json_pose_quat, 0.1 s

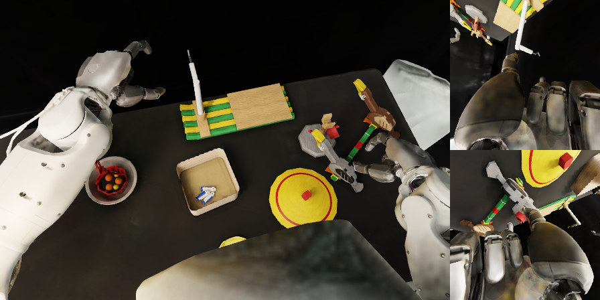R 403 -349 102, 35 23 -91, -59 81 -2, 42, tips -58 -64 202, -54 -116 202, -28 -75 100, -8 -78 94, 10 -86 82. L 635 107 241, 40 -53 -75, 91 15 38, 76, tips -57 53 198, -57 143 198, -26 77 97, -6 80 93, 13 86 84. Camera 180 34 788, 41 -8 -91, -20 -98 0
{"right": {"position": [0.403, -0.349, 0.102], "rotation": [0.205, -0.304, 0.929, 0.055], "gripper": 0.042, "thumb": [-0.058, -0.064, 0.202], "index": [-0.054, -0.116, 0.202], "middle": [-0.028, -0.075, 0.100], "ring": [-0.008, -0.078, 0.094], "little": [0.010, -0.086, 0.082]}, "left": {"position": [0.635, 0.107, 0.241], "rotation": [0.352, 0.651, 0.670, -0.055], "gripper": 0.076, "thumb": [-0.057, 0.053, 0.198], "index": [-0.057, 0.143, 0.198], "middle": [-0.026, 0.077, 0.097], "ring": [-0.006, 0.080, 0.093], "little": [0.013, 0.086, 0.084]}}

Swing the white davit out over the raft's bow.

{"right": {"position": [0.403, -0.349, 0.103], "rotation": [0.205, -0.305, 0.929, 0.055], "gripper": 0.044, "index": [-0.054, -0.115, 0.202]}, "left": {"position": [0.630, 0.058, 0.268], "rotation": [0.370, 0.669, 0.643, -0.037], "gripper": 0.079, "thumb": [-0.057, 0.054, 0.198], "index": [-0.056, 0.143, 0.198]}}
